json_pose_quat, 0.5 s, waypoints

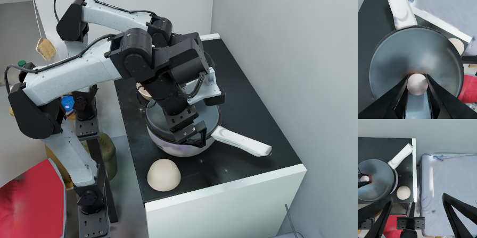R 279 -230 317, 47 0 -88, 3 -100 1, 98. L 320 17 159, 18 -35 -92, -86 -50 3, 36. Camera 118 -722 852, 18 69 -70, 97 -24 1
{"right": {"position": [0.279, -0.230, 0.317], "rotation": [0.003, 0.970, 0.016, 0.244], "gripper": 0.098}, "left": {"position": [0.320, 0.017, 0.159], "rotation": [0.111, 0.850, -0.486, 0.167], "gripper": 0.036}}

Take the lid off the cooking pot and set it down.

{"left": {"position": [0.423, 0.130, 0.232], "rotation": [0.038, 0.932, -0.229, 0.278], "gripper": 0.018}}
